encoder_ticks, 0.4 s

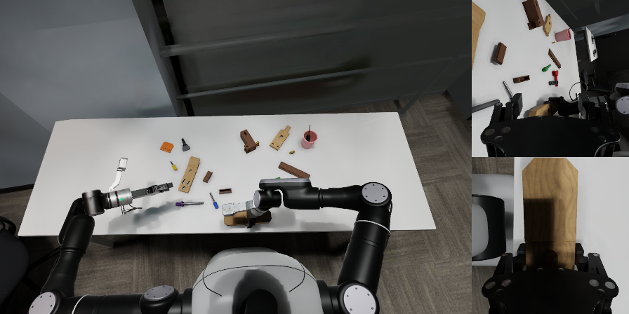R joints 85 30 -108 -108 61 54 17, 305 -5 44, -2 27 -96, 100 2 -1, 54. L joints -23 84 37 -88 -111 58 -40, 400 295 204, 31 -88 -36, -14 -41 90, 65. Camera 59 29 1159, 43 0 -90, -5 -100 -2
3012,2386,824,819,2740,2660,2241,54,1788,3006,2470,1047,785,2704,1592,65

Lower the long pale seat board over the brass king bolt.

3017,2373,795,831,2749,2638,2222,13,1788,3006,2470,1047,785,2704,1592,66
